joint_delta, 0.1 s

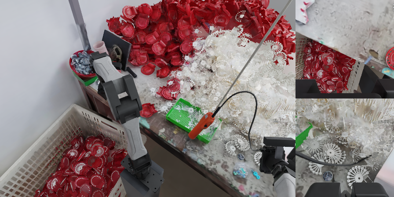R joints -4 74 40 -12 -24 -30, 322 -178 521, 66 36 -66, 54 -84 9, 0. L joints 66 106 92 -66 9 39, 146 527 557, 22 9 -97, 43 -90 1, 33. Camera -202 7 1302, 49 39 -78, 62 -78 0

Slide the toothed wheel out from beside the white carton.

R484538490530569636500 L500500500500500500501
